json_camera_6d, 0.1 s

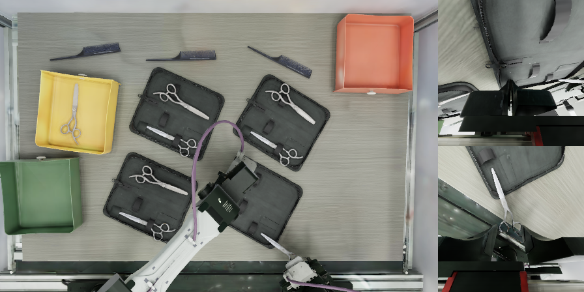R 222 328 800, -24 -48 85, 80 -59 -11, 56. L 13 159 834, 16 7 98, 86 47 -18, 0. Camera 844, 2 3 -100
{"right": {"position": [0.222, 0.328, 0.800], "rotation": [-0.556, -0.647, -0.523, 0.796, -0.595, -0.111], "gripper": 0.056}, "left": {"position": [0.013, 0.159, 0.834], "rotation": [0.479, -0.878, -0.013, 0.863, 0.473, -0.178], "gripper": 0.000}}

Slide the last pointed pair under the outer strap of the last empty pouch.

{"right": {"position": [0.221, 0.326, 0.810], "rotation": [-0.585, -0.700, -0.409, 0.792, -0.602, -0.102], "gripper": 0.050}, "left": {"position": [0.013, 0.160, 0.845], "rotation": [0.477, -0.879, -0.002, 0.866, 0.470, -0.173], "gripper": 0.000}}
